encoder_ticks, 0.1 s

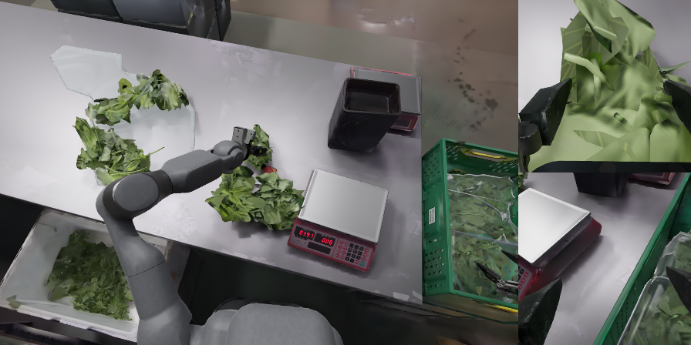R joints -153 36 139 90 55 -31 -77, 300 -577 288, 70 39 -59, 48 -88 -2, 88. L joints -55 -65 110 -83 -142 12 -16, 709 121 68, 61 -24 -75, -23 -97 11, 78. Camera 103 37 1076, 43 5 -90, 12 -99 0
309,2453,3628,3073,2674,1701,1170,88,1423,1311,3299,1109,433,2188,1864,78

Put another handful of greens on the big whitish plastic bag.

309,2453,3628,3073,2674,1701,1170,88,1415,1313,3298,1108,430,2195,1864,73
